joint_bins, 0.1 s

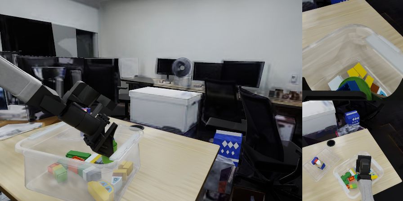R joints -20 102 61 0 0 0, 427 -159 92, 71 -27 -65, -35 -94 0, 55. Camera 75 -589 401, 79 57 -23, 60 -80 3

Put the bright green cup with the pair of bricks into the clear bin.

128 128 128 128 128 128 50
